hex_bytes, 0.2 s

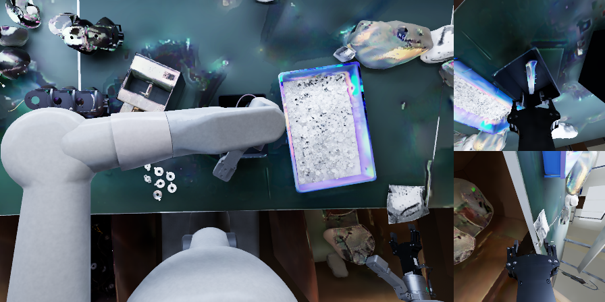R 610 842 -273, 21 63 75, 20 -78 59, 69. L 95 762 66, 3 100 9, -90 -1 44, 45. Camera 877, 6 100 -1, 100 -6 0

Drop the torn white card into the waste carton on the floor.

7FB7F183370781D7C70028008008008008008005AB
